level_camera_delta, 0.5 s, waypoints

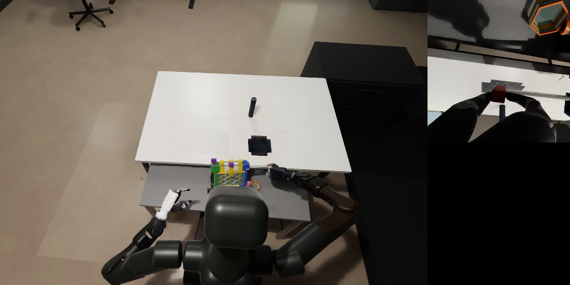R 335 1187 555, -4 76 65, -99 5 -11, 17, tips -10 89 172, -11 128 185, -17 88 124, -37 96 123, -56 103 119. L -113 1102 379, 93 21 31, -12 -62 77, 46, tips -11 88 166, -12 156 169, 6 108 114, 22 106 114, 43 109 112. Camera 1281, 1 85 53, 100 -1 0

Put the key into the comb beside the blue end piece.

R487498499499496502483t500500500r500500500 L500500500500500500504t500500500
